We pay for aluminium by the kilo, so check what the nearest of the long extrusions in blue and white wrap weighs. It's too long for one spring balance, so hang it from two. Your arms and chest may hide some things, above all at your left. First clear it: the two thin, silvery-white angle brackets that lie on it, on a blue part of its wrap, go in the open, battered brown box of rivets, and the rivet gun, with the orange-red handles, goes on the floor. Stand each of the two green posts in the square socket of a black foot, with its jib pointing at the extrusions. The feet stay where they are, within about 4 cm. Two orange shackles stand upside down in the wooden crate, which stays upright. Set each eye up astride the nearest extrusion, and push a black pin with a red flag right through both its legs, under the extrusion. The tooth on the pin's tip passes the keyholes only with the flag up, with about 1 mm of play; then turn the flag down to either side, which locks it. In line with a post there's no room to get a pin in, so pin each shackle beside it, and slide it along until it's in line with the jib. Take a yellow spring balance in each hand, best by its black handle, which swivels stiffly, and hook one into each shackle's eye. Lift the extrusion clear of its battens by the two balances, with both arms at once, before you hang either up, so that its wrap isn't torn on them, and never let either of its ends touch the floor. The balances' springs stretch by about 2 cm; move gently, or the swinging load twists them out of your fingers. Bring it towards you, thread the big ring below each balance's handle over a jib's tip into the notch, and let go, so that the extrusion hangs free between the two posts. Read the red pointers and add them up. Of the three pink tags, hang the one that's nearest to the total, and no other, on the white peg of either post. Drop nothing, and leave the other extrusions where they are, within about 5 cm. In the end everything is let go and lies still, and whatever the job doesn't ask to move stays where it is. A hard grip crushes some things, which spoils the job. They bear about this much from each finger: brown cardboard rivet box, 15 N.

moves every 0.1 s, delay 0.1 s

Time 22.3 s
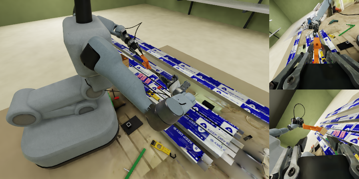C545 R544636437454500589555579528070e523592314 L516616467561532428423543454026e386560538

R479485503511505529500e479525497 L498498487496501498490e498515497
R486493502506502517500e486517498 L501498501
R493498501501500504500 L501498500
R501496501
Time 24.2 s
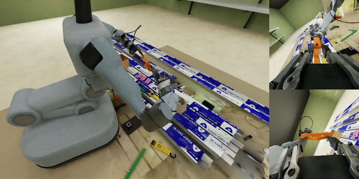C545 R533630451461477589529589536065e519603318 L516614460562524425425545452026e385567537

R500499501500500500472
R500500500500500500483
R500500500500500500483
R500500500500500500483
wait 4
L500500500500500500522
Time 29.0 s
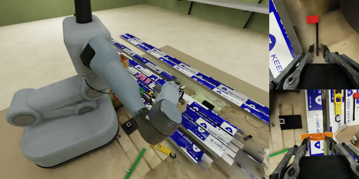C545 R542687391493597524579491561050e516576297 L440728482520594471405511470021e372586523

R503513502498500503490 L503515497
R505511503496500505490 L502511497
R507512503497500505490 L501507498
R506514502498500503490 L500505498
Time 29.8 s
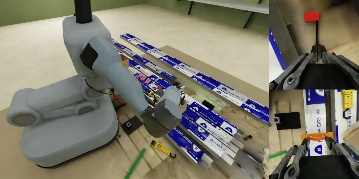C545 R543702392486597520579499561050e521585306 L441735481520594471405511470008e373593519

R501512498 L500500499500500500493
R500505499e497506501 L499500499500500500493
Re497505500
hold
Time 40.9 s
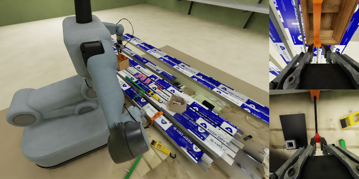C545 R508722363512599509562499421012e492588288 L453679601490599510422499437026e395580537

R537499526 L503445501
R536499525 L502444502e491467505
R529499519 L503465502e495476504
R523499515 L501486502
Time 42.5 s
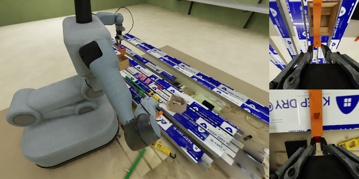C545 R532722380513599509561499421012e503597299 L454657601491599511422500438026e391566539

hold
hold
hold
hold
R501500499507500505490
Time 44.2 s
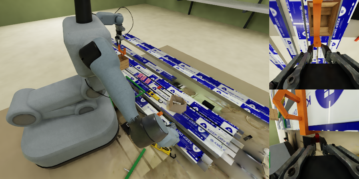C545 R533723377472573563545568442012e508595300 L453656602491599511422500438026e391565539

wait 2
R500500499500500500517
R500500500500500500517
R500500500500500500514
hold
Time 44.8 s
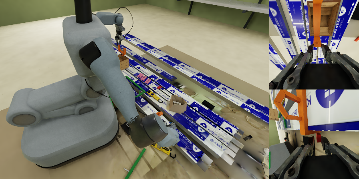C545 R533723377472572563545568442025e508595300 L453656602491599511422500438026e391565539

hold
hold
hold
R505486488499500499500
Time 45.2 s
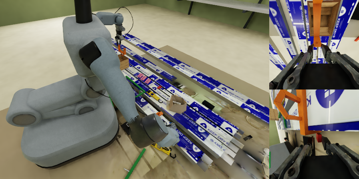C545 R533723377472572563545568442027e508593300 L453656602491599511422500438026e391565539

R509472476498500499500
R503471486487501496500
R491475508477502492500
R480459532480498488500
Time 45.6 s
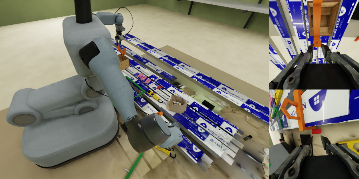C545 R536716368478583551546555430027e507584293 L453656602491599511422500438026e391565539

R482449534482495484500
R498445537485494480500
R509447542488494478500
R526460542490497479500e517514516
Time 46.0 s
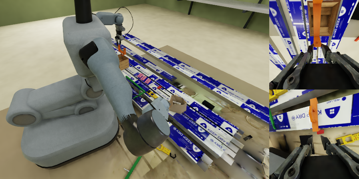C545 R534699378499597524558521421027e506577290 L453656602491599511422500438026e391565539

R535473542490500480500e525529529
R523487526494500488500
R504495512
R500500498
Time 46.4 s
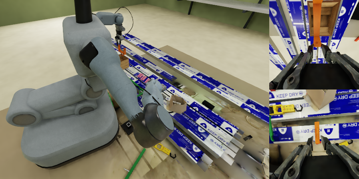C545 R544690391520597514560499420027e512584297 L453656602491599511422500438026e391565539

R501499498
hold
hold
hold
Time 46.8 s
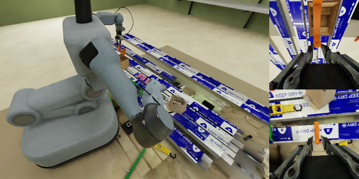C545 R544690391520597513560499420027e512584297 L453656602491599511422500438026e391565539

hold
R504515501500501500500
R509530502500502501500
R507532501
R506524499
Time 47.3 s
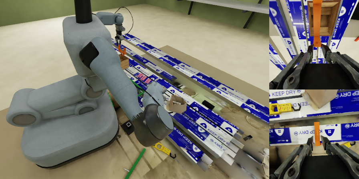C545 R546697392519597513560499420027e513587299 L453656602491599511422500438026e391565539

R503514500e509499507
R501508500e510495506
R502502500500500499472
R501501500500501500472
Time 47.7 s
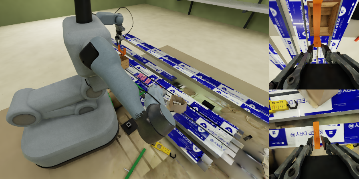C545 R547702391519597513559499419022e515587302 L453656602491599511422500438026e391565539

R500500500500500500483
R500500501500500500492
R501500501500500500492
R500500501500500500492
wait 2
R498500503
R496499505
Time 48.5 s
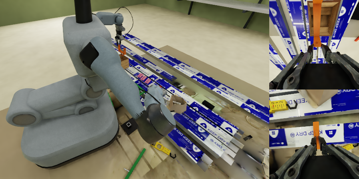C545 R547702391520597513559499419009e515588302 L453656602491599511422500438026e391565539

R489499515
R482499524e509508514
R475500532e511512519
R473500534
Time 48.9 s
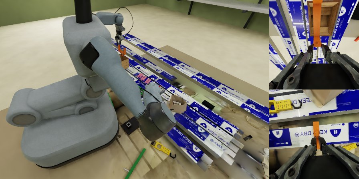C545 R543702398520597512558498419009e517591306 L453657602491599511422500438026e391565539

R473500534
R474500532
R482500522
R488500514
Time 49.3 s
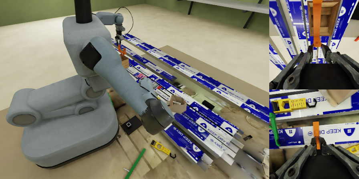C545 R533702410520597513559499419009e520598314 L453657602491599511422500438026e391565539

R495500505
R497500502
hold
hold
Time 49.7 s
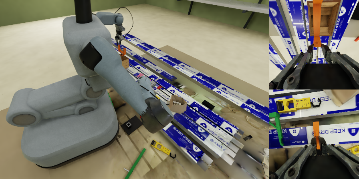C545 R531702413520597513559499419009e520600316 L453657602491599511422500438026e391565539

R499500500500500500524 L520495486500503493490
R499500500500500500524 L541489473500507486490
R496478500502501501535 L549487465500510485490
R492457500503502501521 L549489463499510485490
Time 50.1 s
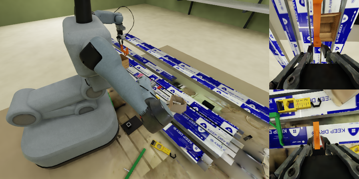C545 R530701412519597513558499419030e520599316 L464654596505599511419510442026e388560539

R500450521513509505512 L548492463499511486490
R504454541523515510500 L548493463499512487490
R513458545525518510500 L548496460498513487490
R511463543525518511500 L548496460498513487490
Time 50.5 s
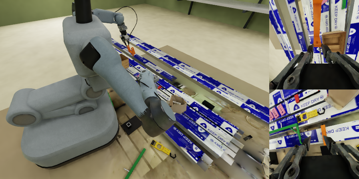C545 R530683422512594532544523413047e519594309 L484650582527596508416528454026e386555538

R510465543525518511500 L547498459498514487490
R511465542524519511500 L549499458497514487490
R510465543524518512500 L547500457497513487490
R510466542524518511500 L548499457497513485490
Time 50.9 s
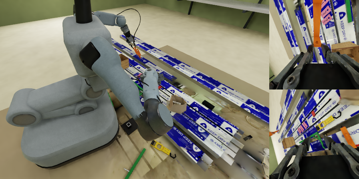C545 R533668441510578561514560421047e515594306 L504649566545589498415543469026e387559538

R511466542524519511500e483523503 L545499456497513484490
R508466543525518512500e481530508 L542501455497512484490
R509466543525518512500 L540502452497511483490e504528496
R510468542524518512500 L539503450497510481490e503532494
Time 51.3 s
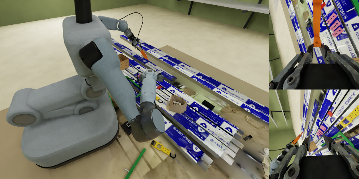C545 R537653458518554582483584449047e509604308 L522648550564576486423561482026e389567538

R510467542524518512500 L536501448497508479490
R509467542524518512500 L534500448497507478490
R506482524514510507500e478528521 L532501444498506476490
R502498506504503503500e489511507 L530502443498505475490
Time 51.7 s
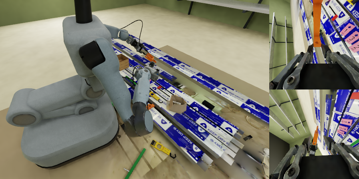C545 R539640475532528590461591485047e501617318 L538647531583551477446583487026e391580535

R505503497 L515504463498503487490
R502500499 L503503488
R502500500 L501498502
R502500500 L501498500
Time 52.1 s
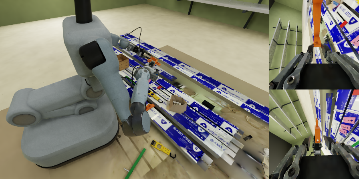C545 R540640475533527590459590487047e498620320 L544649519589537473459590487026e391589532

R502500500 L501498499
L501498499
L501498499
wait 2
R509508516501500501500
R517517531502500503500
R515518531
R511515524
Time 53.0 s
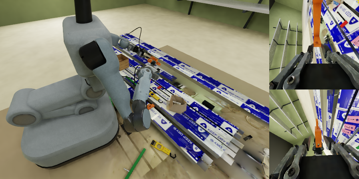C545 R544643483533526591457590490047e500623327 L544648519589536473459590488026e391589532

R505508516
R502505509e498505510
R500504503499500499461e496503504
R499502500500500500461
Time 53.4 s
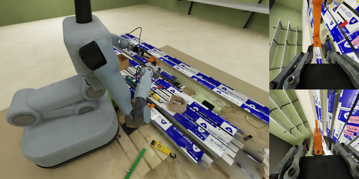C545 R547645489533526591457590489042e501626333 L544648519589536473459590488026e391589532

R499502499500500500473
R499501500500500500483
R499501500500499500483
R499501500500499500483
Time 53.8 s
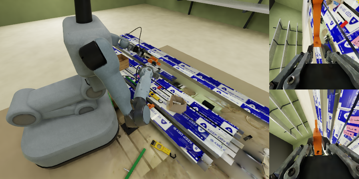C545 R547646489533526591457590489026e500626334 L544648519589536473459591488026e391589532

hold
hold
hold
hold
L500500500500500500522
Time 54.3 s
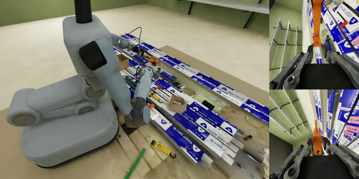C545 R547646489533526591458590489026e500626334 L544648518589536473459590488026e392589532

L500500501500500500522
L500501500500500500518
L499501500500500500505
hold
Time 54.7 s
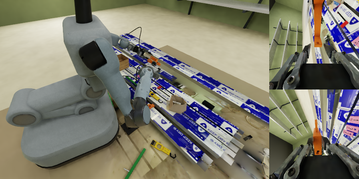C545 R547646489532526591457590489026e500626334 L544648518589536473460591487046e391588532

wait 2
L480493506
L460484511501500501500
L457480502511506508525
L462480486519512513525
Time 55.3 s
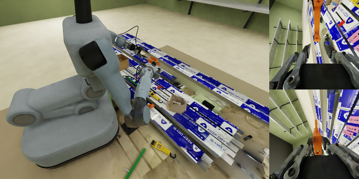C545 R547646489532526591457590489026e500626333 L534645522588540474457590491050e386575535

R497499502501494489490 L471474480524514513517
R493499505502487478490 L475478479527514513505
R493503504501484474490 L475481479528513509500
R495504504501484474490 L473484481529513507500
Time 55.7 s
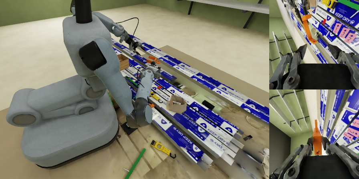C545 R544645491525518595479597487026e504624332 L521636519574564480443576531071e386544537

R495503505502484474490 L462500479529513505500
R495503505502484474490 L456509479529513501500
R496504504502485475490e515493509 L468512481515507502500e510468492
R497503504502485475490e515493511 L487506486501502502500e506489498
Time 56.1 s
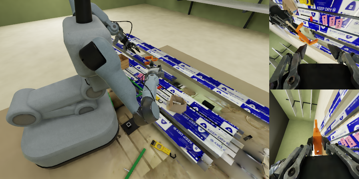C545 R541644493506509599522597490026e512619333 L508636515569572497448552567071e389523534

R495502505502485475490 L499500496
R496500506503484474490
R495501507503484474490
R496502507502485474490
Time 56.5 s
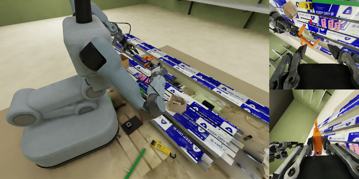C545 R537645495485507599558582503026e519614339 L506636512568573497448552568071e390520533

R495500506502484474490
R495499506502484474490
R496499507503485474490e517486522
R495499506503484474490e515486522
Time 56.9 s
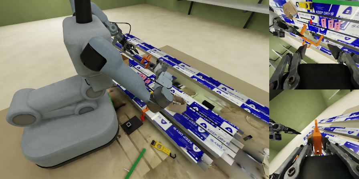C545 R533645497466514593582553522026e528608347 L506636512568573497448552568071e390520533

R495499507503484475490
R496498507503484474490
R494498507503484474490
R493498506503484474490
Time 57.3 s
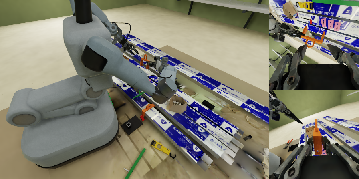C545 R530646499452527584588518544026e534601356 L506636512569573497448552568071e390520533

R493498506503484474490
R492498507503484474490
R492497507503483474490
R490497507503483474490
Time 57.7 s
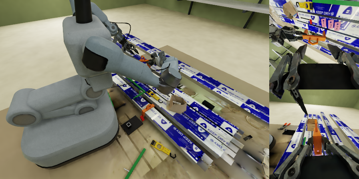C545 R527647501448545573575484564026e540592363 L506636512569573497448552568071e390520533

R493496505502490485490e504491510
R495496503501497497490e500500503
R499499501
R499498501
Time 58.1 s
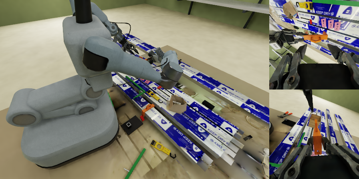C545 R525646502448553567563470572026e542588367 L506636512569573497448552568071e390521533

R499498501
R498498501
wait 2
L514514498501500500500
L528527495
L529526496
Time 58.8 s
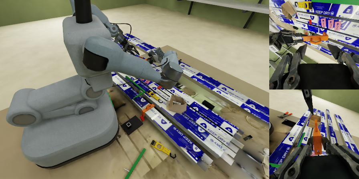C545 R525646503448553568563470572026e542588367 L509640511568573497448551569071e389530535

L523519503
L515511505
L509505505
L505500505501499500460
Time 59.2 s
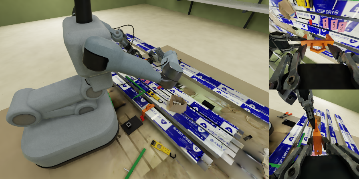C545 R525646503448553567563470572026e542588367 L516648510568573497448551568071e384560537

L502500504501499500460
L501500502501500500471
L501500501501500499483
L501500501500500499483
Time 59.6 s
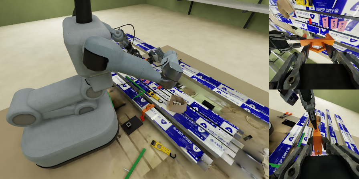C545 R525646503448553568563470571026e542588367 L517648511568573498448551568050e384563536

L500500500500500500483
hold
hold
hold
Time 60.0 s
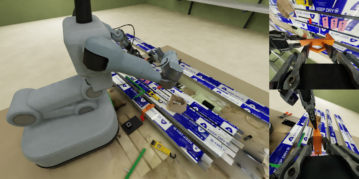C545 R525646503448553568563470571026e542588367 L517648511568573498448551569050e383563536

hold
R500500500500500500522
R500500500500500500522
R501501500500500500518
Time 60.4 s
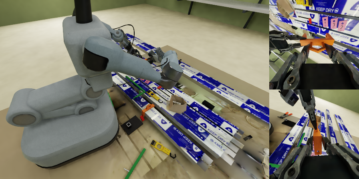C545 R525646503448552568563470572035e542588367 L517648511568573498448551569050e383563536

R502501499500500499506
R502501499
R502501499
R502502499
